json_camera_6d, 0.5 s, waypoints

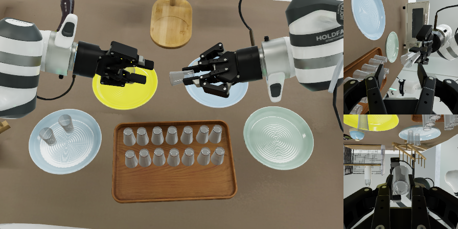R 38 -88 803, -96 15 25, 2 88 -48, 26. L -58 -96 813, 94 18 28, 33 -41 -85, 61. Camera 850, 2 -49 -87
{"right": {"position": [0.038, -0.088, 0.803], "rotation": [0.293, 0.453, 0.842, 0.015, 0.878, -0.478], "gripper": 0.026}, "left": {"position": [-0.058, -0.096, 0.813], "rotation": [0.034, -0.894, 0.447, 0.330, -0.412, -0.849], "gripper": 0.061}}

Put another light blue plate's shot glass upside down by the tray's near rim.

{"right": {"position": [-0.042, 0.054, 0.759], "rotation": [0.816, 0.258, 0.518, 0.030, 0.875, -0.483], "gripper": 0.000}, "left": {"position": [-0.192, -0.022, 0.819], "rotation": [0.103, -0.897, 0.430, 0.759, -0.209, -0.617], "gripper": 0.061}}
